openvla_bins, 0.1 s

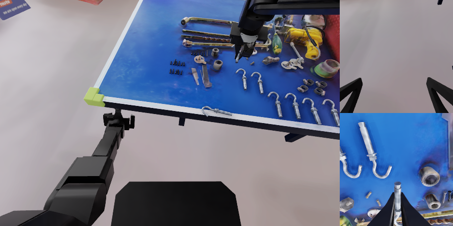R 236 -198 521, 3 49 87, -95 -25 17, 9. L -255 13 797, -11 -44 89, 98 7 16, 99. Base. Camera 407, 0 -50 -87

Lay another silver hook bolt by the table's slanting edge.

127 136 123 129 128 127 0 128 128 128 128 128 128 252 128 128 128
